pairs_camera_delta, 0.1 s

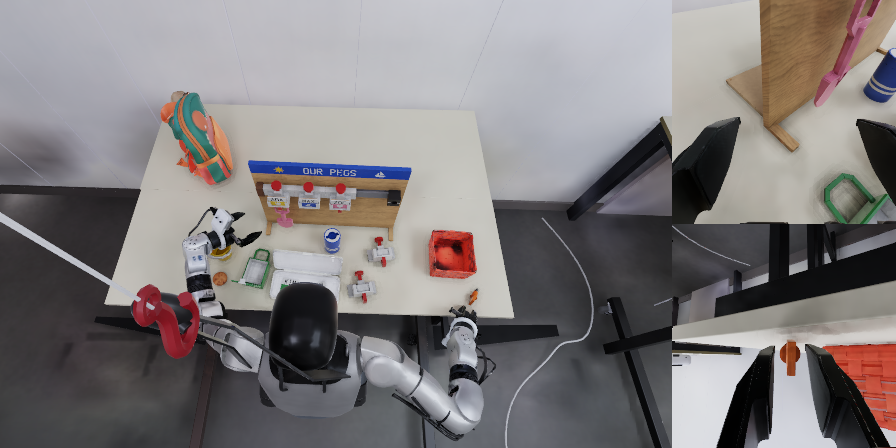R 380 248 1059, 43 -29 85, -83 -49 26, 19. L -253 1 1081, 72 -37 59, 66 62 -42, 81. Camera 1069, 1 -46 -89

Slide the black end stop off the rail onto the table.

R: position x=-28 y=-28 z=-35 rotation rx=+7.1 ry=-5.6 rz=+3.0 grip=+41
